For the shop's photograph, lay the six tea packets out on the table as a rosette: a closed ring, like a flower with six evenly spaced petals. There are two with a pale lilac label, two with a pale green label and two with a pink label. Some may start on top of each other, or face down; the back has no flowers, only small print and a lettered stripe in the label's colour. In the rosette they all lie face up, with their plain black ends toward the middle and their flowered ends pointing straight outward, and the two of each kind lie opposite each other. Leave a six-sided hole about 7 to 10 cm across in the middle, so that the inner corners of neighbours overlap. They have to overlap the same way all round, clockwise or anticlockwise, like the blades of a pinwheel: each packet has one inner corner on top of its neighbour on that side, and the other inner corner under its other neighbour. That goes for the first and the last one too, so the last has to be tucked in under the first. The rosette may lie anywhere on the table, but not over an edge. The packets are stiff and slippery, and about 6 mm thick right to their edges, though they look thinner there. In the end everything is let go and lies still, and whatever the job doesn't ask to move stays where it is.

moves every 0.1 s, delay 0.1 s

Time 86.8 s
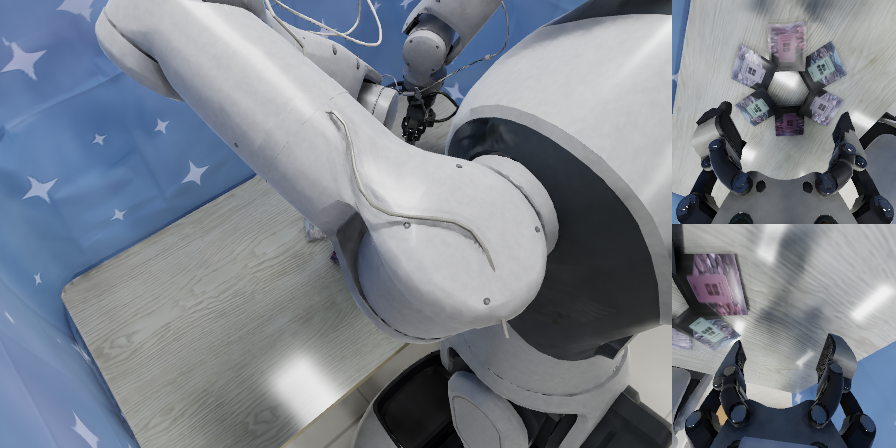C554 R547693442500600500536500593092e582560432 L519673402514592536593500464110e471557342

hold
hold
hold
hold
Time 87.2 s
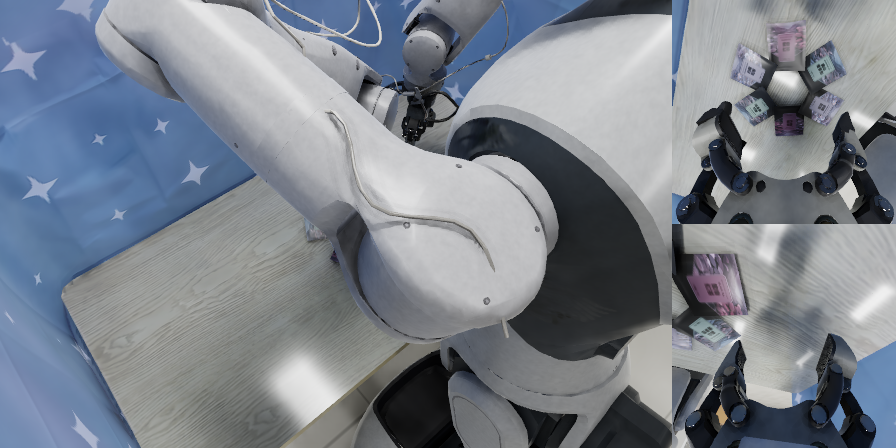C554 R547693442500600500536500593092e582560432 L519673402514592535593500464110e471557342

hold
hold
hold
hold
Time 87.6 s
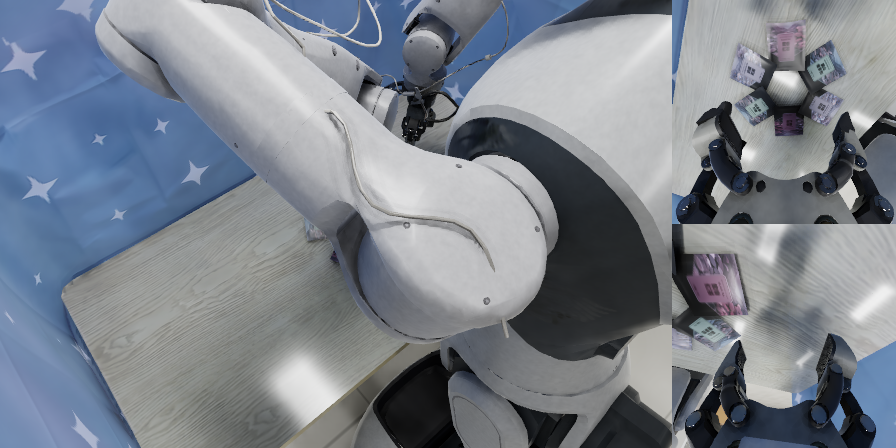C554 R547693442500600500536500593092e582560432 L519674402514592535593500464110e471557342

hold
hold
hold
hold
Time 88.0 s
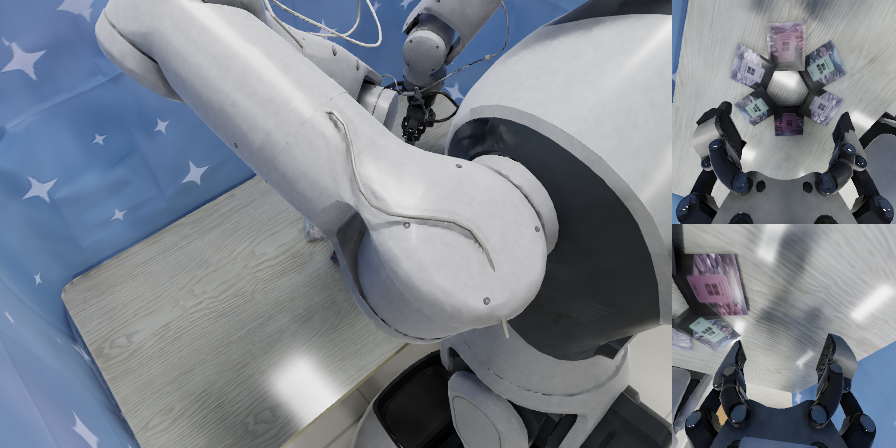C554 R547693442500600500536500593092e582560432 L519674402514592535593500464110e471557342

done
